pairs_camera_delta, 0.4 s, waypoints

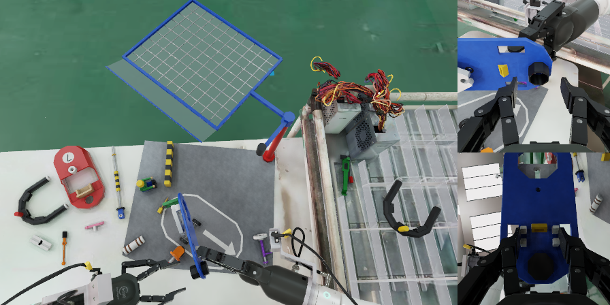R -58 236 650, -92 -26 28, 12 50 86, 46. L -111 276 615, 92 -14 36, 32 81 -50, 52. Camera 918, 4 -34 -94

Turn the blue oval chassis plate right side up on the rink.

R: position x=+0 y=-2 z=-2 rotation rx=-0.1 ry=-0.4 rz=+0.2 grip=-46 | L: position x=+6 y=+0 z=+3 rotation rx=+0.0 ry=-0.1 rz=+0.0 grip=-7
